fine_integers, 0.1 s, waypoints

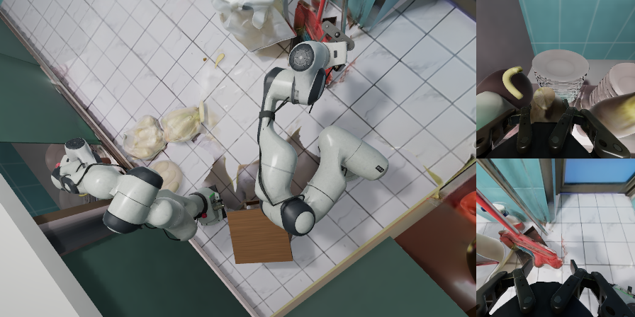R 371 -453 305, 18 -40 -90, -91 -41 0, 85. L 294 826 308, -34 68 -65, 90 44 -1, 62. Camera 71 -240 1289, 6 27 -96, -35 -90 -27
37055,-45348,30457,23936,-15424,5539,8546,29449,82574,30759,-12394,-19902,-5629,6216

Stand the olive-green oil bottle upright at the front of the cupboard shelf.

37057,-45364,30425,23896,-15453,5506,8587,29984,82781,30253,-12379,-19574,-5982,2267
